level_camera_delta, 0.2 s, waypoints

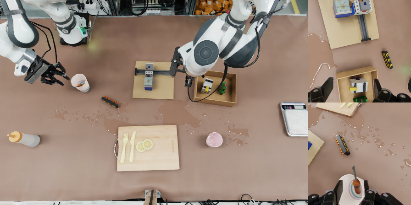R -484 876 439, 50 85 -16, -76 35 -54, 39. L 160 777 422, 5 95 31, 27 -31 91, 70. Camera 1056, -1 94 34, 100 1 0

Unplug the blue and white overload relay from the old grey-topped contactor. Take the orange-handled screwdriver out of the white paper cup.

R501498498498500499501 L439541505508537516500
